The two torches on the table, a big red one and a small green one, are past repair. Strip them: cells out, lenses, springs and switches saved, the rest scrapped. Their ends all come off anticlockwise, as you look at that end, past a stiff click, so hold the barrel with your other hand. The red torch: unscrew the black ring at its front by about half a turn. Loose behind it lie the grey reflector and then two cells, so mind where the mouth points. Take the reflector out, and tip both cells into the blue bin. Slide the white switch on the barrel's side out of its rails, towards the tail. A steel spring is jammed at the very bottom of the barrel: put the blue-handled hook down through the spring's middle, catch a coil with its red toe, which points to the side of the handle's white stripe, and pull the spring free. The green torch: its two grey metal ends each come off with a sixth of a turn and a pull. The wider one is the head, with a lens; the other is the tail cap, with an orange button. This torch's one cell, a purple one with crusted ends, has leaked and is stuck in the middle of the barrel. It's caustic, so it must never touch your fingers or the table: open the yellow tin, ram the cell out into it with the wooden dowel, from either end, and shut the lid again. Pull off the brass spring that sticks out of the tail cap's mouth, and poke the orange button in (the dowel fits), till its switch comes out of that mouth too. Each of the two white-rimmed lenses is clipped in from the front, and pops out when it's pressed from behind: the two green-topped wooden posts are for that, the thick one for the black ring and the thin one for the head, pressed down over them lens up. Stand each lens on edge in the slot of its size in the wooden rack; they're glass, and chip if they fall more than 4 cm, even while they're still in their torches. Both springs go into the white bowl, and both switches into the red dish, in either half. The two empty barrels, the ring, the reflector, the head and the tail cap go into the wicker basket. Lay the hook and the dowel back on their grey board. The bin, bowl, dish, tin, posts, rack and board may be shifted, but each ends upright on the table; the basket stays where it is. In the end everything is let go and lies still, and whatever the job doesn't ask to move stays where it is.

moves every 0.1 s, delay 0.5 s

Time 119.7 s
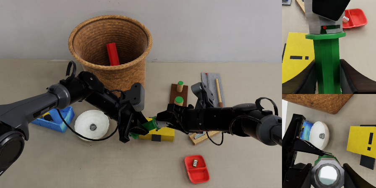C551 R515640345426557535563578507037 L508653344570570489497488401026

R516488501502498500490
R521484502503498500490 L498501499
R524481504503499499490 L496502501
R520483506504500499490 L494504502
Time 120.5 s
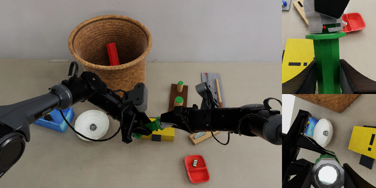C551 R517638344422553532560579515037 L510651342571569488495489401026

R501492502 L502503496
R501493502 L502502497
R500494501 L502502498
R499496500 L502501499
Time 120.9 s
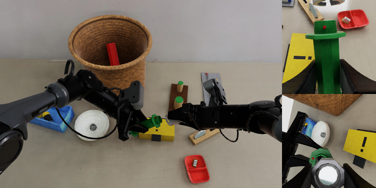C551 R522636345423554534561577516037 L507651345571570490497489401026

R499498499
hold
hold
hold
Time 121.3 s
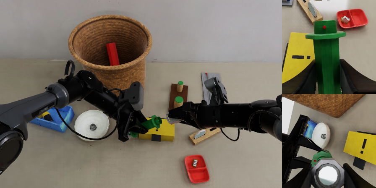C551 R523635346423554535561577517037 L507652344570570489496488401026

hold
hold
hold
R503497508502499497490
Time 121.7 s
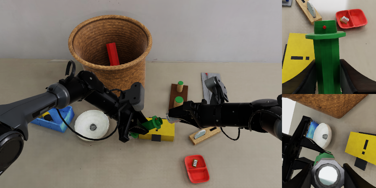C551 R522634346423553535561577518037 L508652344570570489496488401026

R506494516505498495490
R515497535508496485490
R521504549509495476490
R528520561507495466490
R531533566505496459490
R528543568502500457490
R524545568502503457490
R518544568501509463490
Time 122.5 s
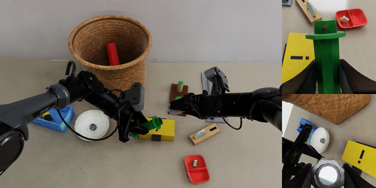C551 R525631352426557535567570526037 L508652344570570489496488401026

R514542567501512467490
R508533552500513477490
R504527536499512484490
R501516518500507492490
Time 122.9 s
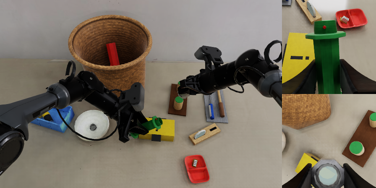C551 R534640372454582534588535533037 L508652344570570489496488401026

R499508509501504496490
R498504504
R496502503
R496502503
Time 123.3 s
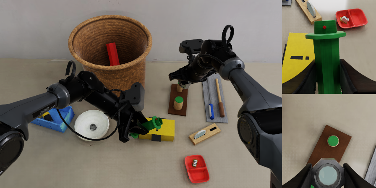C551 R539652391487592536597505524037 L508652344570570489496488401026

R495503503
R496502503
R497502503
R498500503
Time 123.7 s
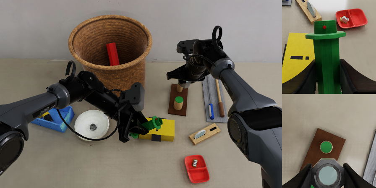C551 R540656395495594535598498517037 L508652344570570489496488401026

R500499503
hold
hold
hold
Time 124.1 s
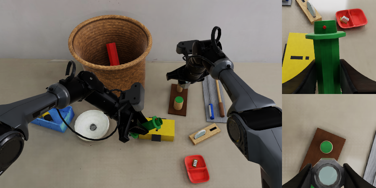C551 R540656395496594535598498517037 L508652344570570489496488401026

hold
R499501507
R498503514499500500490
R498506516
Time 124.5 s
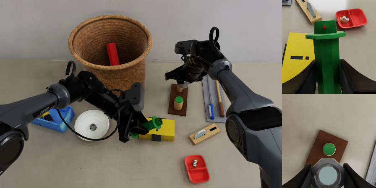C551 R538656395496593536598498518037 L508652344570570489496488401026

R499509512496500499490
R500510506496500499490
R501509501496500499490
R502509497497500499490
R502509496
R502511496
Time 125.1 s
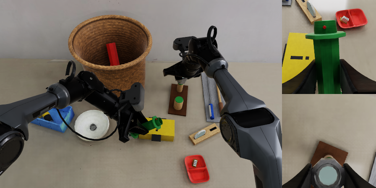C551 R537657401495592538598498518037 L508652344570570489496488401026

R501511498
R501506499
R501502499
hold
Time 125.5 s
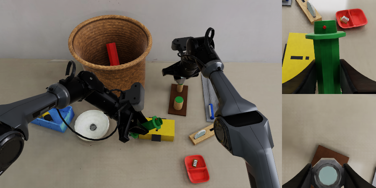C551 R537660403496593536598498518037 L508652344570570489496488401026

hold
hold
hold
R500498499
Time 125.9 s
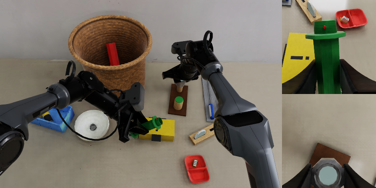C551 R537663402496594535598497518037 L508652344570570489496488401026

R500497499
R500497500
R500497500
hold
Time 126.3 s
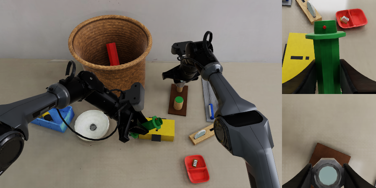C551 R537664402496594534598497518037 L508652344570570489496488401026

hold
R500505500
R500511500
R500516500
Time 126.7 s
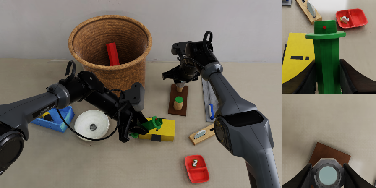C551 R537663402496594534598497518037 L508652344570570489496488401026

R500519501
R500519501
R500520501
R500519499
R500519499
R500518499
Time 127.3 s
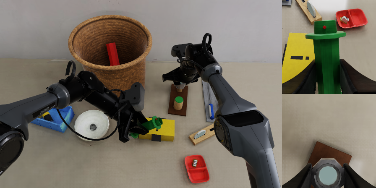C551 R537666402496594534598497518037 L508652344570570489496488401026

R500515499
R500505498503500501490
R500496497508500502490
R501490497520500504517
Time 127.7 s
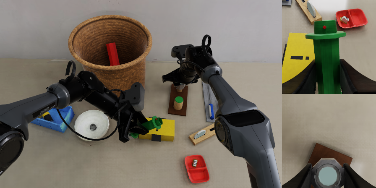C551 R537667402496593536598497518037 L508652344570570489496488401026

R501484496530500506517
R501484496539500508514
R500484498543500509500
R498485499538500508494
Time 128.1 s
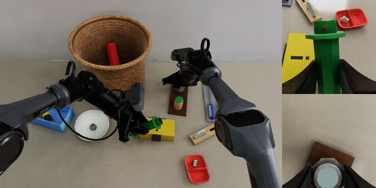C551 R538670402496593537598497518037 L508652344570570489496488401026

R497486499531499507494
R496488500519499505500
R496491501510499503500
R496495500504499501500
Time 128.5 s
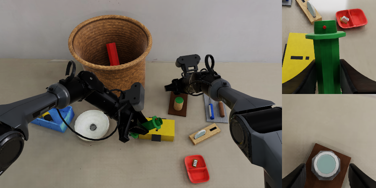C551 R539668399492577564599497517052 L508652344570570489496488401026

R497498499
R497500499
R498500499
R498499499
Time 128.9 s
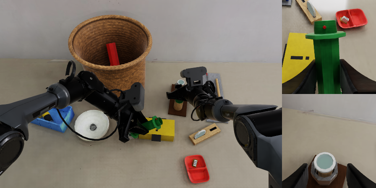C551 R539665399488553584599498516047 L508652344570570489496488401026

hold
hold
hold
hold
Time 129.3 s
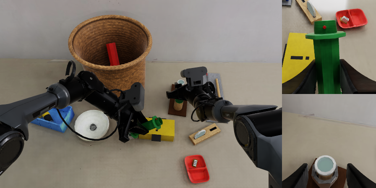C551 R539664399488551585599498516047 L508652344570570489496488401026

R498502503
R496505506
R496505508
R497507509
R499508506499501500495
R500507504498501500495
R501506502
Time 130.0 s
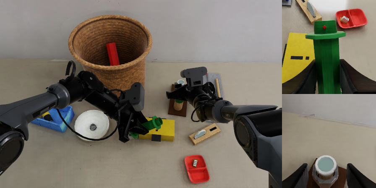C551 R539664399487550585599498516047 L508652344570570489496488401026

R501506501
R502507501498500500493
R502507501498500500493
R502506501498501500491
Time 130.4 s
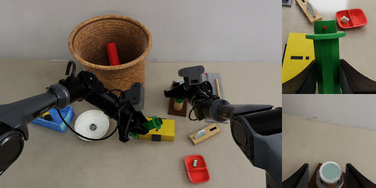C551 R537664401486549586599498517043 L508652344570570489496488401026

R502504500499501500494
R502502500500500500493
hold
R500501500500500500495
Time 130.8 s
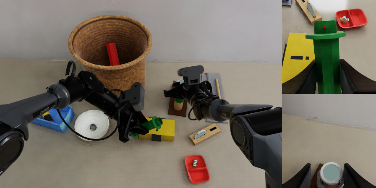C551 R537664401486550586599498517037 L508652344570570489496488401026

hold
hold
R500501500500500500507
hold
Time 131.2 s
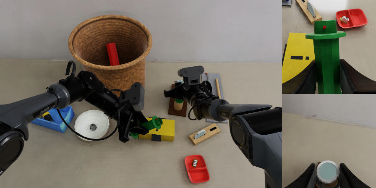C551 R537665401487551585599498516028 L508652344570570489496488401026

hold
R501494498499501502500
R502487496497503504500
R510485489491509512500
R516484481486515519500
R525487474481524527500
R531493469478529531500
R533497465477533534500
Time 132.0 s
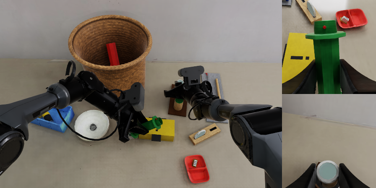C551 R537665401487551585599499516027 L508652344570570489496488401026

R534498463477536534500
R533498462479537532500
R533499462480539531500
R532500462481541530500
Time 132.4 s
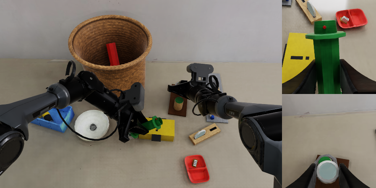C551 R541661396489561579598521498027 L508652344570570489496488401026

R532501462481542529500
R530502463483542527500
R527502464484542527500
R520504467485543528500
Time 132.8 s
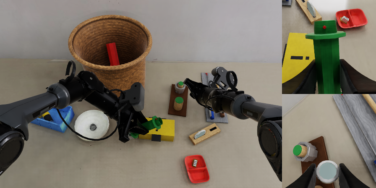C551 R551661385493575566574548453027 L508652344570570489496488401026

R514504469486543530500
R506505472487542531500
R500505475488542532500
R495504479490542533500
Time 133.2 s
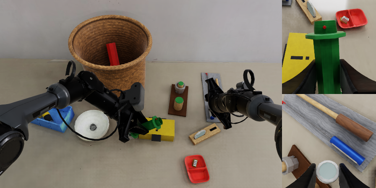C551 R562662374496585553527552419027 L508652344570570489496488401026

R492503481491542533500
R491504484492539531500
R491505487492536529500
R493508490494527522500
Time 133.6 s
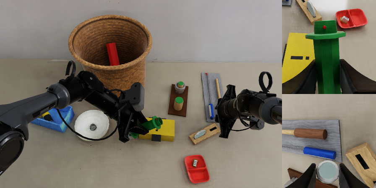C551 R566665365491589544470539413027 L508652344570570489496488401026

R496512493496519516500
R498510494498510509500
R501506496499505504500
R502502497
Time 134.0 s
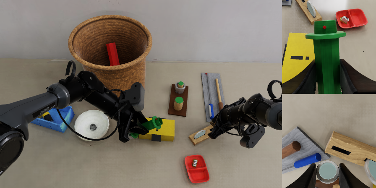C551 R565668360480588543425515435027 L508652344570570489496488401026

R502501497
R502501497
R501501497
R501501497
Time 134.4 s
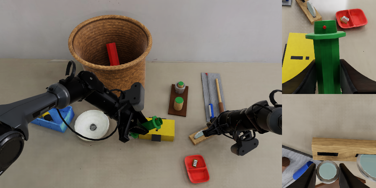C551 R563671359474586545413499452027 L508652344570570489496488401026

R500501498
hold
hold
hold
R501500499
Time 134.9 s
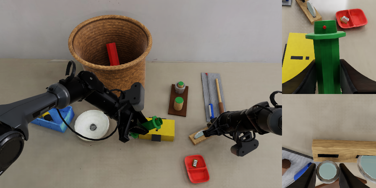C551 R563671358474586545412499453027 L508652344570570489496488401026

R501501499
hold
hold
hold
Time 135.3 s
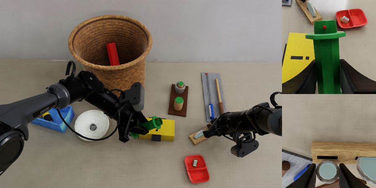C551 R563671358474586545412498453027 L508652344570570489496488401026

hold
R501501500
R501502499
R500504500
R500506500
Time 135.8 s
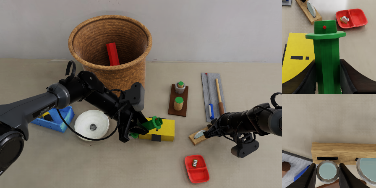C551 R563671357474586545412498453027 L508652344570570489496488401026

R500505500
R500504499
R500503499
R500503499
R500503499
R500503499
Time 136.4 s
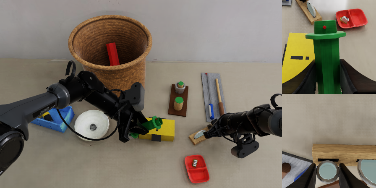C551 R564672358474585545412498453027 L508652344570570489496488401026

R500503499
R500502499
R500502499
R500502499
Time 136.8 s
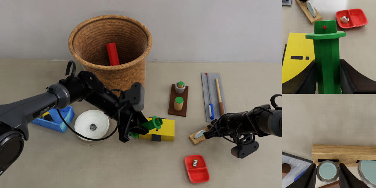C551 R564672358474585545412498453027 L508652344570570489496488401026

R500502499
R500502499
R500502499
hold
R500498499
R500495498
R500495499
R500494499
R499494500
R499493501
R499493501
R499493501
R499493502
R500494502
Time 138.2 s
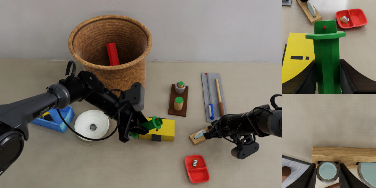C551 R564673357475586544411498454027 L508652344570570489496488401026

R499495502
R499497501
R499498501
hold
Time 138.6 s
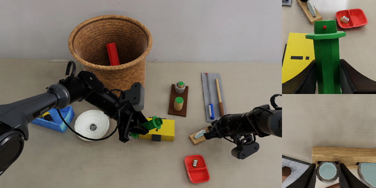C551 R564673357475586544411498454027 L508652344570570489496488401026

hold
hold
R499501500
R498501500
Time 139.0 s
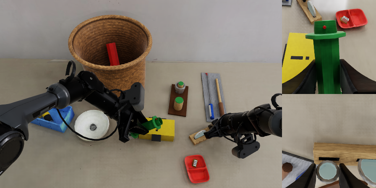C551 R564671357475586545412499453027 L508652344570570489496488401026

R498503500
R498504500
R498506500
R499507499
R499507499
R499508498
R500508497
R500508497
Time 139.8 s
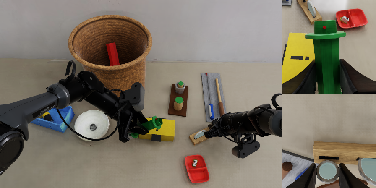C551 R564671357475585545412499453027 L508652344570570489496488401026

R500507497
R500506498
R500504499
R500503499
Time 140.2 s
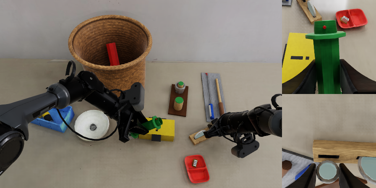C551 R564671358474585546412499453027 L508652344570570489496488401026

R500503499
R501503499
R501503499
R501503499
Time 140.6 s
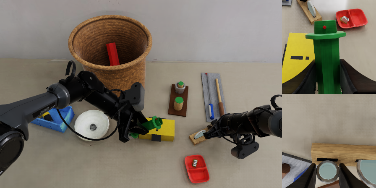C551 R564672357474585545412498453027 L508652344570570489496488401026

R501503499
R501500499
R501498499501501500500
R501498499
R501498499
R500498499
R500498499
R500498499
R501498499
R501498499
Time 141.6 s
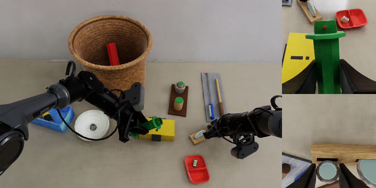C551 R564672357474585546411498454027 L508652344570570489496488401026

R500498499
R500498499
R500498499
R500497499
R500497499
R500497499
R500496500
R500496501
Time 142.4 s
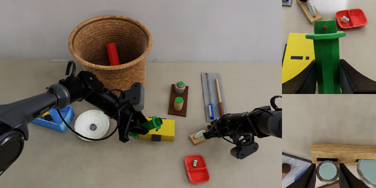C551 R564672357474585546411498454027 L508652344570570489496488401026

R501495503
R501495504
R501495504
R501495504
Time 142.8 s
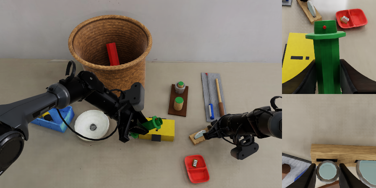C551 R564672357475585546411499454027 L508652344570570489496488401026

R501496503
R501497503
R500497503
R500498502
hold
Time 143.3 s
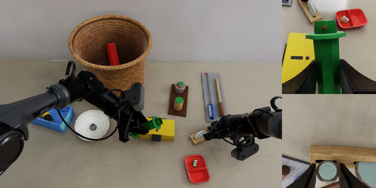C551 R564672356475585546411499454027 L508652344570570489496488401026

hold
hold
R499501500
R500502500
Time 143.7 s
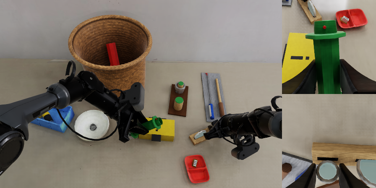C551 R564671357475585546411499454027 L508652344570570489496488401026

R499504499
R499505499499500500500
R500506499
R500508499
R500507499
R500507499
R500506499
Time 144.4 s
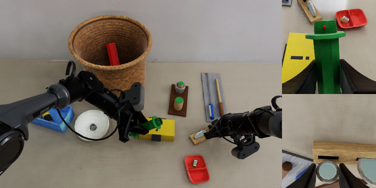C551 R564671357475585547411500454027 L508652344570570489496488401026

R500506499
R500506499
R500506499
R500504499
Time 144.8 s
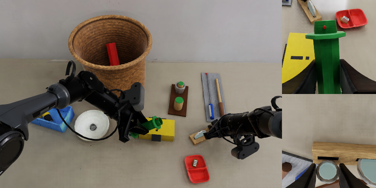C551 R564672357475585547411499454027 L508652344570570489496488401026

R500504499
R500504499
R499503498
R499503498
R499503498
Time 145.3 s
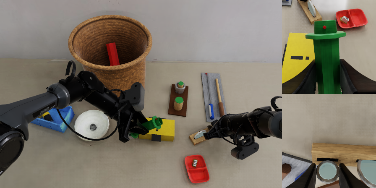C551 R564672357475585546411499454027 L508652344570570489496488401026

R499503498
R499498499
R500494499501500500500
R500494499
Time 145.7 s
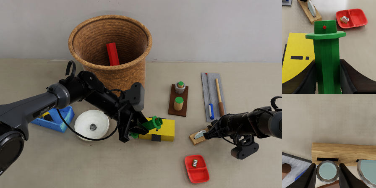C551 R564672357475585547411499454027 L508652344570570489496488401026

R500495499
R501496497
R501496496500500499500
R501497495
R501497495
R501497495
